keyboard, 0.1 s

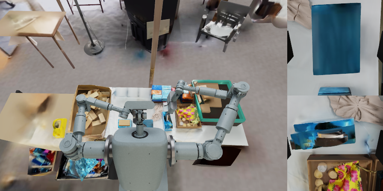R 179 1220 544, -15 99 1, 2 -1 100, 88. L -15 1283 463, 39 92 -1, -1 -1 -100, 88. Camera 1474, -2 87 49, 100 2 0

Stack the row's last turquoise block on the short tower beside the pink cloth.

esc
